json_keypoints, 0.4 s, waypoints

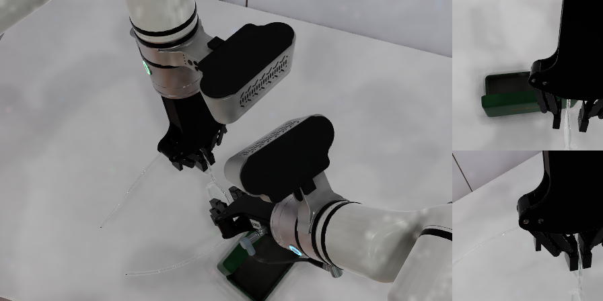R 314 63 159, 31 54 -78, 75 -65 -15, 22. L 347 99 190, -18 -17 -97, -83 56 6, 4. Camera 100 21 785, 40 8 -91, 20 -98 0
{"right": {"points": [275.9, -1.6, 252.3, 298.1, 76.6, 161.6, 329.1, 49.5, 155.4]}, "left": {"points": [368.8, 119.4, 306.0, 337.0, 106.2, 190.4, 357.2, 92.6, 189.0]}}

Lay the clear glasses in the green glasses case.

{"right": {"points": [278.2, 2.1, 247.6, 307.9, 73.7, 155.5, 322.9, 60.8, 152.5]}, "left": {"points": [368.5, 119.4, 306.1, 338.5, 104.9, 190.3, 355.0, 93.7, 189.2]}}
